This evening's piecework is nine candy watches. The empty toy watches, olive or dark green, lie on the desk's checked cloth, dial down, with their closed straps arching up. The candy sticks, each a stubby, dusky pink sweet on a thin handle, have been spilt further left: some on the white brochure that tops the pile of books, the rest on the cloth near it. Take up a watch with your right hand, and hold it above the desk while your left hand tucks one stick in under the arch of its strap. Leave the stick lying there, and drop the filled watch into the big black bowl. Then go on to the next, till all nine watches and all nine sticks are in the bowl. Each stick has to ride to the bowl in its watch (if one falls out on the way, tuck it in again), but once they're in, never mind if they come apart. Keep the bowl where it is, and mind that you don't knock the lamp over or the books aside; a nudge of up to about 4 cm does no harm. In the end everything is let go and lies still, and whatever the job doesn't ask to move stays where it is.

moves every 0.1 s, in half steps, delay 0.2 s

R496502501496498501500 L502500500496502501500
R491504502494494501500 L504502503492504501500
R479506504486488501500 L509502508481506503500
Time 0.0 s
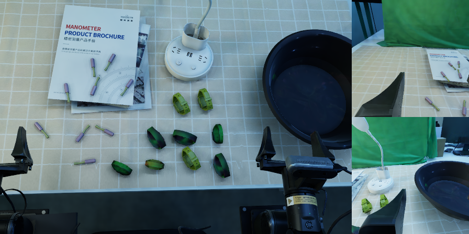C571 R576668299504521598600501495100 L423672295496516599600493505100

R469506504477482502500 L514500511473510503500
R454508506467476502500 L521502516460514505500
R446512504459472501500 L527506519454518506500
R436518503452466497500 L533512522448520507500
R429520499448464495500 L536514525446522506500
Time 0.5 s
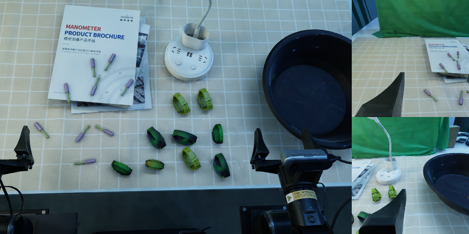C571 R569671300491538592600503508100 L425674296501537593600497500100

R422524494447460488500 L538518527446524508500
R419524487446460486500 L538520527448524509500
R422526482447462480500 L534522525454522508500
R429526479449466476500 L533520520460520507500
R435526478456468474500 L526516515471514505500
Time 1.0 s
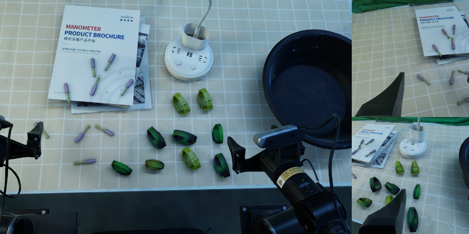C571 R551677297471570565593505536100 L431678300510569572599500486100

R441524477460470472500 L520510512479510502500
R451520477468476474500 L513504508490506500500
R459518478474480475500 L507500505496504501500
R472512485483486481500 L508498503
R483508491488490486500 L506498503
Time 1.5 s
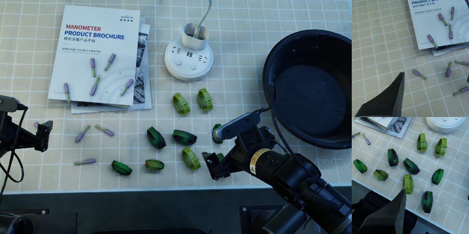C571 R540682292474588539585503552100 L434680301513578561598500480100

R492504499496494491500 L506498503
R498500502499498496500 L503498505
R499500504 L502498502
hold
hold
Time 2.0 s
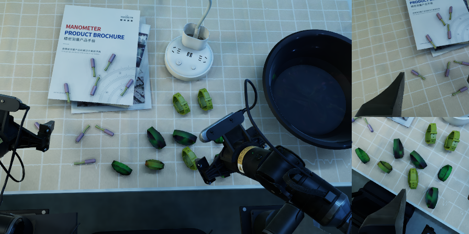C571 R537684290477592532582501557100 L435680301514578561598500478100

hold
hold
hold
hold
hold
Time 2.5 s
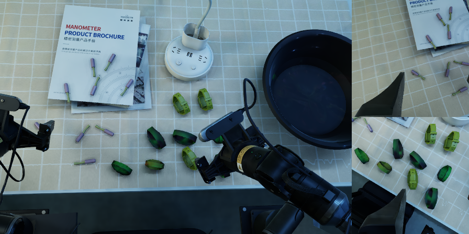C571 R537684290478592532582500557100 L435680301514578561598500478100

hold
R488504498492504501500 L502506500494494497495
R476508496484508499500 L502512498491488494495
R449516491469520500493 L505528497482472489486
R427524487457532504493 L505540495474460485488
R410530483446544504491 L505554493468446484479
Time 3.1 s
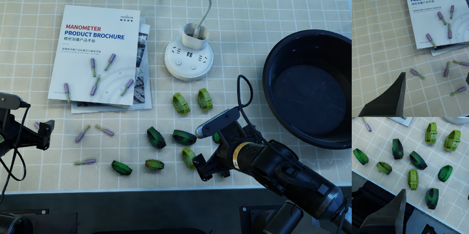C571 R535684290481594528584501555098 L435681301513580558598497482093

R400532482442550504494 L506560491466438486485
R394534479441554501492 L506564491469432492477
R390534478441558501494 L506564491472428497484
R390534478441560499492 L505566493479426504476
R391532476442560497494 L503566492484426509483
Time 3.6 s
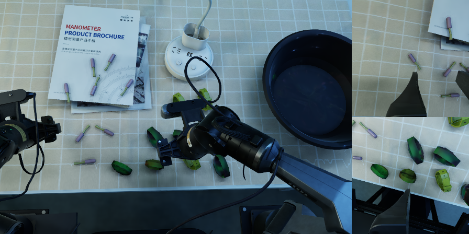C571 R516692288484599498596516523085 L438692299501591541597489522059

R391532476444558496491 L503558492494436513481
R391530476444558494494 L501550494499444514489
R402526478450550495493 L499534496504460513491
R415520478456544494500 L498524498504472509495
R439512481468532496500 L496512499503486507500
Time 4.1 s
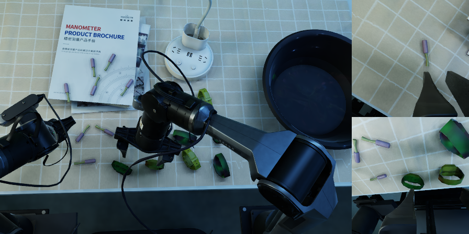C571 R491701284480592466595510472072 L440706298478594527576499565027

R456506484476522498500 L496504499501494504500
R478500488486512499500 L494500499
R490496490492506501500 L494500497
R496494491494502501500 L494500497
R498494491 L494500497
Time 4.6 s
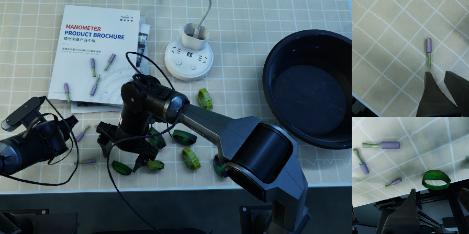C571 R483704283477588458590504457070 L441708298475593527573500569025

R498494491 L494500497
R498494491 L496500497
R499494494
R499496496
hold
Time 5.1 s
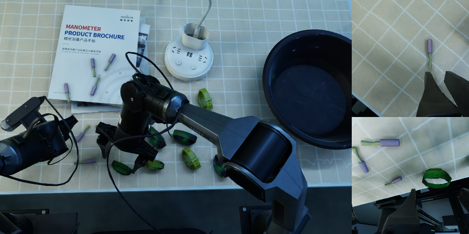C571 R483703282476587456590503457070 L440708298473593527572501569025

hold
hold
R499510492498500500500 L491508504
R499522486496500497500 L486516512
R501540484 L478530518
R502556488496500497500 L478540522
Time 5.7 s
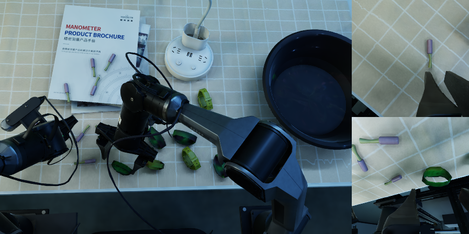C571 R482703281476586455590502457070 L439708299473592527572501569025

R501554494 L487538518
R500546498 L494534509
R500530500 L501522504
R500518502 L502512500
R500512502502498500493 L502506500500498498495
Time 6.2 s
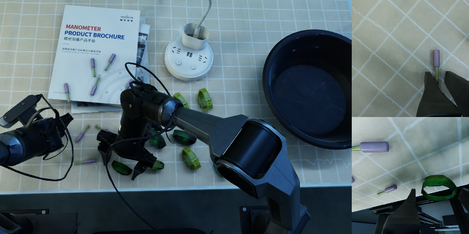C571 R483710279477585453590500456070 L436714302472592527573502569025

R500510500502498500493 L502506498498498498495
R500510502 L502506498
R500510502 L500506498
R502508502 L500506498
R502506500 L502506498
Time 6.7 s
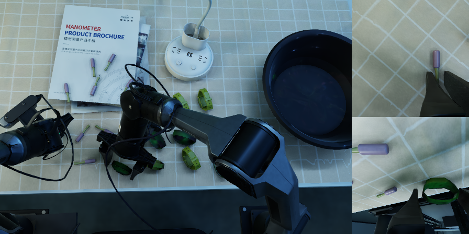C571 R482712279477585453590500457064 L436714302472592527572501569020

R502504498500500500480 L502504498498500498480
R502502500500500500479 L500504498498500500480
R500500500500500500489 L497504495498500502494
R500500500500500500492 L497504495
R500500500500500500492 L497504495
